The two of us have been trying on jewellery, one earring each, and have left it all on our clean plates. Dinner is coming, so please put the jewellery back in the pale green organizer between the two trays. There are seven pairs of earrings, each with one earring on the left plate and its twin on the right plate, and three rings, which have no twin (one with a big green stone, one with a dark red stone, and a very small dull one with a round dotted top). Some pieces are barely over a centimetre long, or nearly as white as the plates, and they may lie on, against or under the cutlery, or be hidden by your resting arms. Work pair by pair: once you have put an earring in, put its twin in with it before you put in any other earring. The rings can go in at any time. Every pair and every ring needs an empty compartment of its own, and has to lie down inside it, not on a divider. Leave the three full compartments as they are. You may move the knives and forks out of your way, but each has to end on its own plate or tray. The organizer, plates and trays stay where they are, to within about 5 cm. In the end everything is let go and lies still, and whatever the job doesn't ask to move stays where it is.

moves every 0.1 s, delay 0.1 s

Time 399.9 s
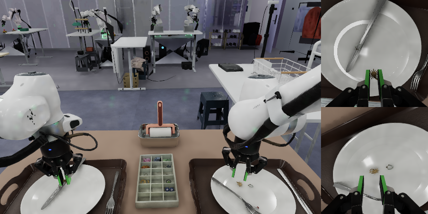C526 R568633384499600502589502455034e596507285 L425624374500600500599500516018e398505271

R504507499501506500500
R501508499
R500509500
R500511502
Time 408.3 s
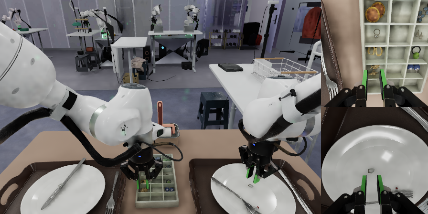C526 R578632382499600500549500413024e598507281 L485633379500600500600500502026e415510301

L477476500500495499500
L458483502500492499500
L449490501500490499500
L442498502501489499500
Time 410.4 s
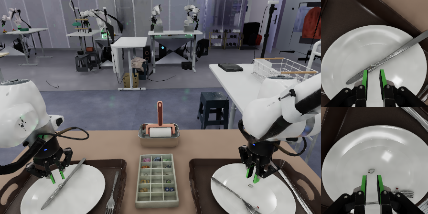C526 R578633382500600500549500413024e598507282 L414629382503600507582494557026e399505276

R500519500 L501518501
R501516500 L501516501
R501510500 L501511501
R500507500 L500508501
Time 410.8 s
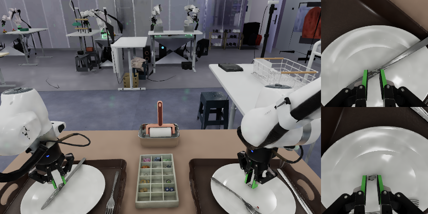C526 R578639382499600500549500413024e598507286 L414635382502600507582494556026e399505280

R500505500 L501506501
R500505499 L501505500
R501503499 L501505500
R501504499 L501506500
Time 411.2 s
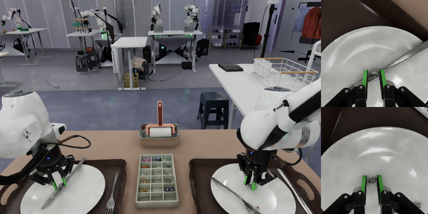C526 R578641382500600500549500413024e598507288 L414637382502600508582494556026e399505281

R501504499500500500476 L501505500499500500475
R501503499500500500476 L500504499499500500475
R500503499500500500479 L500505499499500500476
R500501497500500500486 L498505497499500500486
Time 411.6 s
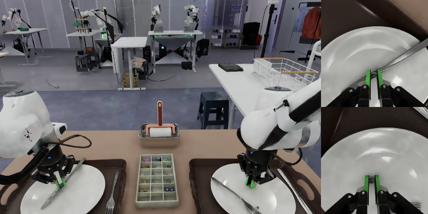C526 R578641383500600501549501413014e598507287 L415636383503600508583493556015e399505282

R500498497500500500486 L498503497499500500486
R500495497500500500486 L498501497499500500486
R500487498 L498494497
R500481498 L499487498
R500474498 L499478500
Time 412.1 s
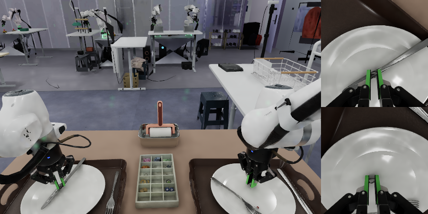C526 R579638382500600501549501413014e598507285 L415635382503600507582494556015e399505280

R500471498 L499475499
R500473498 L499478499
R499477498 L499481499
R499489498 L499491500
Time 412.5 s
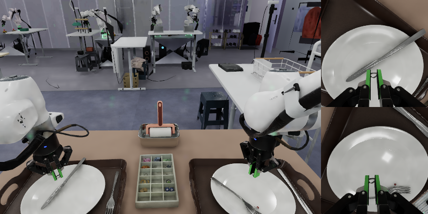C526 R579627382500600501549501413014e598507278 L415626382503600508583493556015e398505274

R499496498 L499498500
R499501498
R499500499
hold
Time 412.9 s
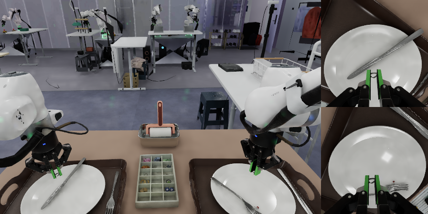C526 R579625382500600501549501413014e598506277 L415624382503600507583494556015e398505272

hold
hold
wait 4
R488500497500495500490
R477500495500490500490
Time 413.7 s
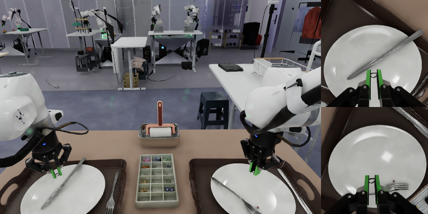C526 R578625382500600501551501414014e598506277 L414624382503600507582494556015e398505273

R462500493500487500490
R457499493500484500490
R445500492499483500490
R438500491499483500490
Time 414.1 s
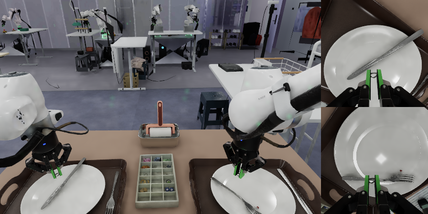C526 R561625378499600501568501427014e596507277 L414624382503600507583494556015e398505273

R434500491500483500490
R436500491500483500490
R437502492500483499490
R436503494499483499490
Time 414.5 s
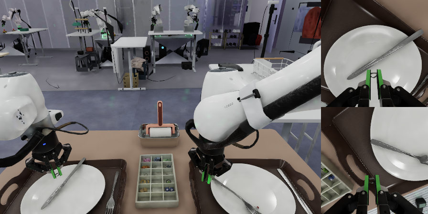C526 R533625373499600500585501448014e593508284 L414624382503600507583494556015e398505273

R436506497500484499490
R436508498500484499490
R443510499500483499490
R449508500500483500490
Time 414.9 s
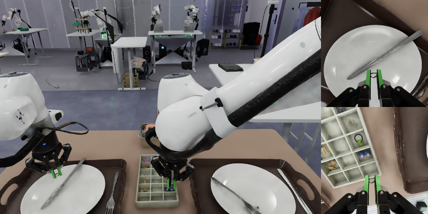C526 R506628370499600500596501472014e586511297 L414624382503600507583494556015e398505273

R462508502500483500490
R468509500500483499490
R481512501500488499490
R490512502500492500490
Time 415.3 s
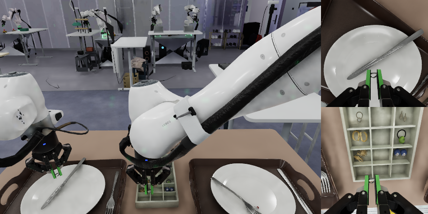C526 R490632369499600500600501497014e580517308 L414624382503600507583494556015e398505273

R499511503500496500490
R499509502
R500508501
R500506501
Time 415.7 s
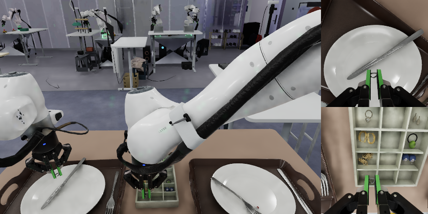C526 R489636369500600499600500502014e578519311 L414624382503600507583494556015e398505273

R499502502501500500514
R499500502501500500506
R500491502501500500506 L511500498499503500490
R501483501 L521500495499506500490
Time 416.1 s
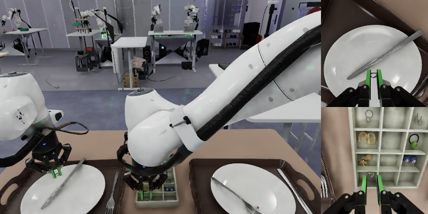C526 R489637369499600499600501502021e578519310 L415624382502600507583494556015e398505273

R514475499500504500500 L537499493499508500490
R525474497499508500500 L542500492499510500490
R544481496500511500495 L554500489498511500490
R553488493500513500495 L560500488498510500490
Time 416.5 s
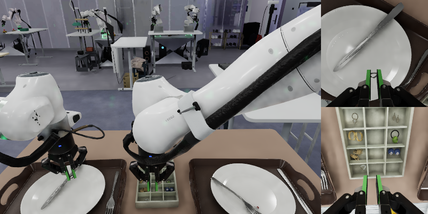C526 R496627369500600500600500494019e582514303 L430624379502600505590496544015e400505274

R562496492500514500500 L563500488499510500490
R562499494500513501500 L562500488499510501490
R563501494500513501500 L561501488499510501490
R563501493501513501500 L562501489498511501490
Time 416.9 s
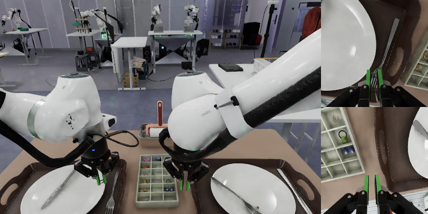C526 R522625367500600499596500473015e591508286 L457624374502600503596497528015e403505279

R563500493501513500500 L553504491499511501490
R562500493501513500500 L546508492499510501490
R560501494500513500500 L535511494499510501490
R559502494500514500500 L530513495499511501490
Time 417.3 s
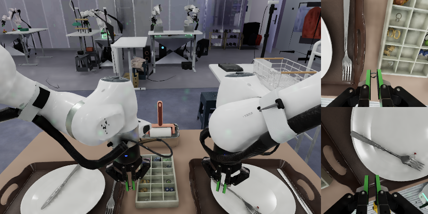C526 R549625364500600500589500454015e596507270 L479627369501600501599499512015e409506288

R551507494500514500500 L515513499499508500490
R543511495500513500500 L507514500500505500490
R531514497501513500500 L501511501
R526513499501514500500 L501510501
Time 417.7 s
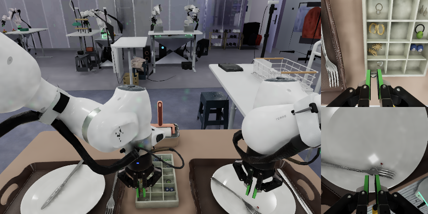C526 R570628362499600500577500436015e598507262 L485632368500600499600500502015e413508294

R517509499501510500500 L500507500
R511506499500506500500 L500506500
R504503500500503500500 L500502500500500500514
R502501501 L500500500500500500508
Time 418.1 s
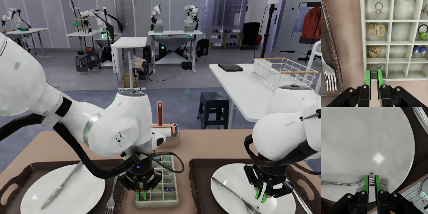C526 R576632362499600500568501427015e598508261 L485635368500600499600500501015e414508296

L499490501500500500508
L498482500
L485475501
L472476502
